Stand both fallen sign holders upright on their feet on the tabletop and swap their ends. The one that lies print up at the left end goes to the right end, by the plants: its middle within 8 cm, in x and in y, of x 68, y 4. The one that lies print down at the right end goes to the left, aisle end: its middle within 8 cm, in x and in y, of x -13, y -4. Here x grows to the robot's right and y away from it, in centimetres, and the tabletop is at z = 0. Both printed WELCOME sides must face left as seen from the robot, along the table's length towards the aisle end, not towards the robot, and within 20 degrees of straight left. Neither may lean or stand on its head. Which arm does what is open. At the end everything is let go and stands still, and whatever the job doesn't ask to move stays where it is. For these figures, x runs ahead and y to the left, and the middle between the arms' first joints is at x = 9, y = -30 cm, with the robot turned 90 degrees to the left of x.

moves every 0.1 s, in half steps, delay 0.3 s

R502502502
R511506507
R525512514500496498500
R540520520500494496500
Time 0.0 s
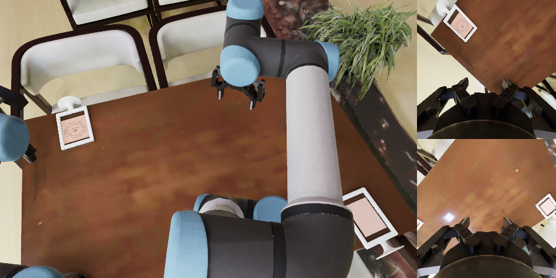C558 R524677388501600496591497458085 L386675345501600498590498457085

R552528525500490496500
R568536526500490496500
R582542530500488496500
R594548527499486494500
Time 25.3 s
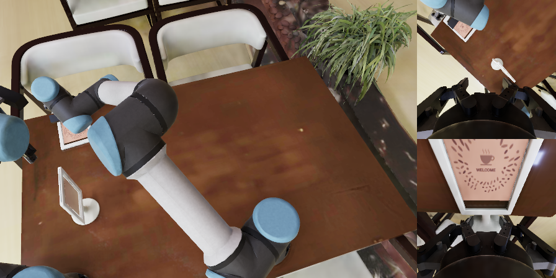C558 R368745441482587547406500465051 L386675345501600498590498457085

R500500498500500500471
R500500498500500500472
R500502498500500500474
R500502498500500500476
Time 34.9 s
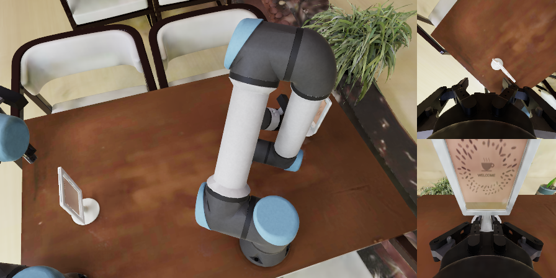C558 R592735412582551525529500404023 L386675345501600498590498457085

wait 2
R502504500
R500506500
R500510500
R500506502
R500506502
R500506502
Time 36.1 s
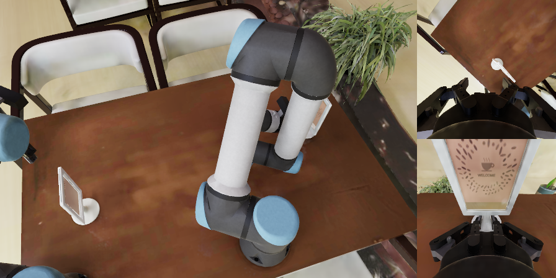C558 R592738411582551525529500404023 L386675345501600498590498457085

R500504502
R500504502
R500504502
R502504502
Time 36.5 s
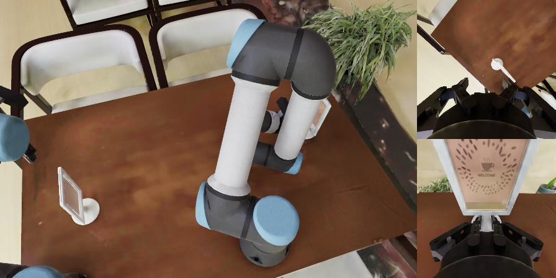C558 R592739411582551525529500404023 L386675345501600498590498457085

R500506502
R500504502
R500504502
R500504502
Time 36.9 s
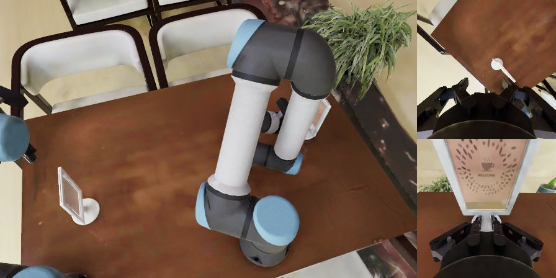C558 R592739411582551525529500404023 L386675345501600498590498457085

R500504502
hold
hold
hold
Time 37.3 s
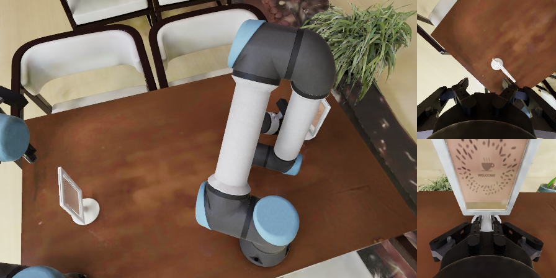C558 R592740411582551525529500404023 L386675345501600498590498457085

hold
R500502502500500500522
R500504502500500500522
R500506500500500500537
R498506500500500500528
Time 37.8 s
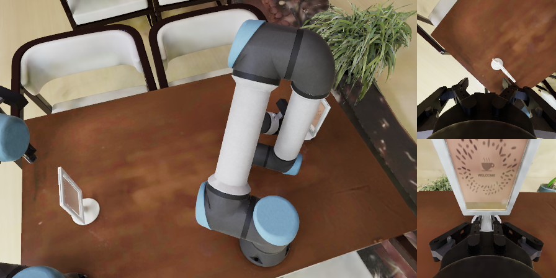C558 R592740412582551525529500404023 L386675345501600498590498457085

R494504497500500500515
R488504497
R480502494
R475502492
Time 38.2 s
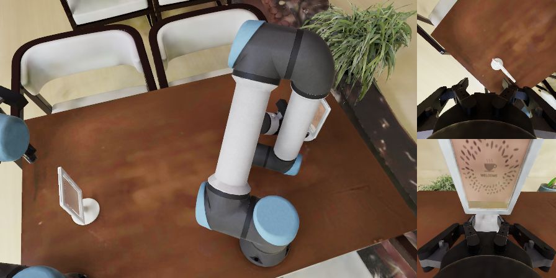C558 R592741412582551525529500404060 L386675345501600498590498457085

R473494489500500500525
R473490489500500500525
R477482492500500500523
R481478492500500500510
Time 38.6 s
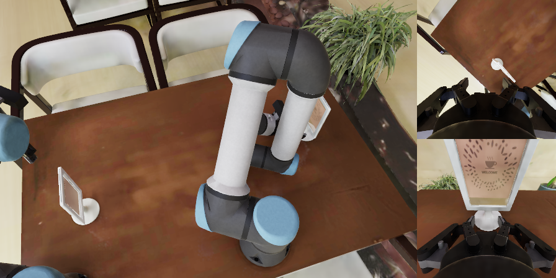C558 R588741411582551525529500404068 L386675345501600498590498457085

R486472495
R488472495
R490470495
R488468495
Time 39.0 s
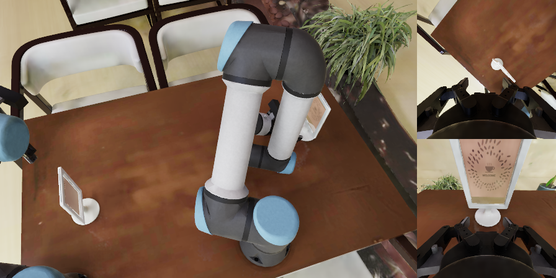C558 R585738410582551525529500404085 L386675345501600498590498457085

R490470495
R490470495
R492468495
R492468495
